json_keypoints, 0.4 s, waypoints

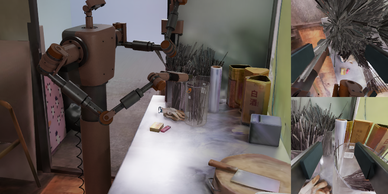R 525 179 296, 44 88 -18, 90 -44 7, 51. L 340 489 415, -2 2 -100, 100 2 -2, 78. Camera 944 -1677 853, -32 88 -34, 94 34 0
{"right": {"points": [471.5, 73.7, 316.9, 493.2, 194.6, 293.4, 556.4, 163.6, 298.1]}, "left": {"points": [341.9, 486.4, 534.8, 388.9, 490.4, 414.0, 291.0, 488.0, 415.6]}}

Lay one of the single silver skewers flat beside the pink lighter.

{"right": {"points": [476.5, 90.0, 307.6, 505.3, 207.2, 283.9, 553.6, 183.7, 287.8]}, "left": {"points": [341.8, 486.5, 534.7, 388.9, 490.6, 414.1, 290.9, 488.1, 415.5]}}
